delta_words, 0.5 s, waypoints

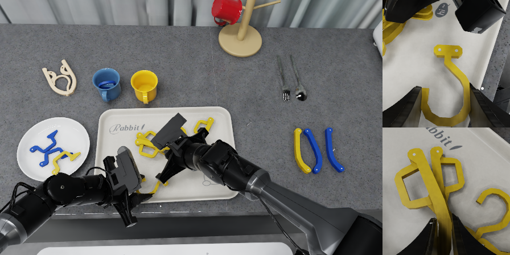R -15 688 283, -44 79 42, 64 -5 77, 12. L -80 695 190, 62 74 27, 42 -1 -91, 46. Camera 745, 5 89 46, 100 -6 0

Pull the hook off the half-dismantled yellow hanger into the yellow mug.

R right 21 up 5 near 5 tipnear 1 ccw 16 tipleft 3 close 12 L left 5 up 40 away 12 tipaway 11 cw 11 tipleft 7 close 44
